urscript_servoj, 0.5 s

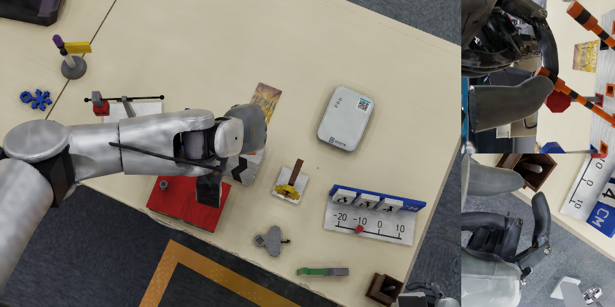R joints 5 -35 29 -101 9 -17 12, 343 -248 109, 9 76 -65, 98 4 18, 12, tips -37 153 33, -10 162 82, -19 121 31, -40 123 35, -59 115 34. L joints -58 17 -73 -77 -70 -54 -11, 451 165 110, 25 62 -74, -56 72 42, 8, tips 45 -121 79, 40 -140 115, 16 -111 61, -1 -116 67, -23 -112 66. Camera 140 -5 1228, 25 13 -96, 47 -88 0
servoj([0.0804, -0.6114, 0.5071, -1.7625, 0.1655, -0.2938, 0.2105]) # right
rq_move(205) # right
set_thumb([-0.037, 0.153, 0.033]) # right
set_index([-0.010, 0.162, 0.082]) # right
set_middle([-0.019, 0.121, 0.031]) # right
set_ring([-0.040, 0.123, 0.035]) # right
set_little([-0.059, 0.115, 0.034]) # right
servoj([-1.0093, 0.2976, -1.2681, -1.3446, -1.2173, -0.9498, -0.1949]) # left
rq_move(233) # left
set_thumb([0.045, -0.121, 0.079]) # left
set_index([0.040, -0.140, 0.115]) # left
set_middle([0.016, -0.111, 0.061]) # left
set_ring([-0.001, -0.116, 0.067]) # left
set_little([-0.023, -0.112, 0.066]) # left

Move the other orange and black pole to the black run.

rq_move(192) # right
set_index([-0.010, 0.161, 0.082]) # right
servoj([-1.0078, 0.3055, -1.2283, -1.3664, -1.1957, -0.9208, -0.1933]) # left
rq_move(255) # left
